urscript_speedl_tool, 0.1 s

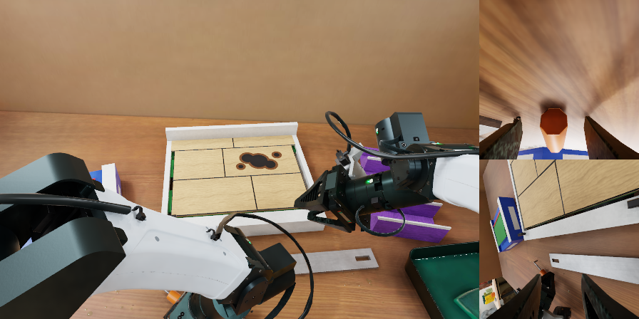R 133 450 350, -67 68 28, 68 72 -11, 39. L -70 575 225, -39 88 26, -55 1 -84, 54. Camera 590, 2 69 72, 100 -3 0

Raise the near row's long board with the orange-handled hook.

speedl(in_tool([0.001, -0.050, 0.086, 0.20, 0.17, 0.15]), a=5) # right
rq_move(151) # right
speedl(in_tool([0.000, 0.000, 0.000, 0.00, 0.00, 0.00]), a=5) # left
rq_move(109) # left
